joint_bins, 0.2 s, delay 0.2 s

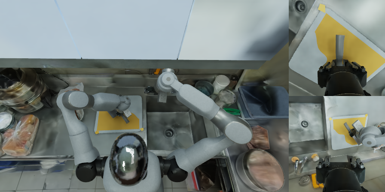R joints -94 -51 92 104 27 32 -69, 433 -95 429, 35 24 -91, 0 97 26, 60. L joints 119 75 -64 -108 -33 15 46, 440 121 84, 16 12 -98, -63 78 -1, 24. Camera -97 -39 1279, 52 -2 -86, -1 -100 2

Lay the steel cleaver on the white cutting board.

128 128 128 128 128 128 128 149 137 125 125 130 135 132 129 0
